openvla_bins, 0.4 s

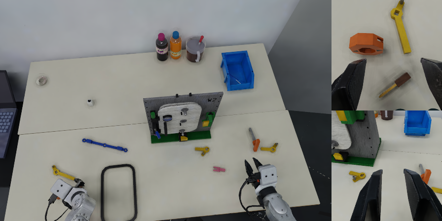R 287 173 842, -22 -67 71, 97 -22 9, 24. L -358 293 933, -56 -5 82, 52 -80 30, 63. Camera 1017, -2 -44 -90

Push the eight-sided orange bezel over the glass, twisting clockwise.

128 128 128 128 128 128 76 118 136 131 122 124 122 197
